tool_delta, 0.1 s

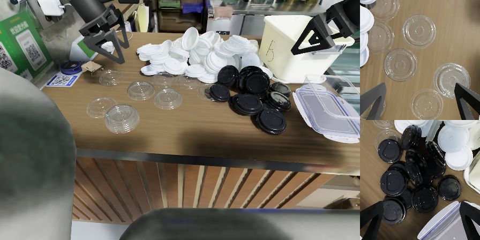R 302 176 425, -36 83 42, 77 1 64, 90. L -145 202 440, 43 90 4, 7 1 -100, 82. Base. Camera 373, 0 72 70, 100 -1 0

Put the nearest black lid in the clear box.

R476483517500497503499 L500500500500500500499 B500500500
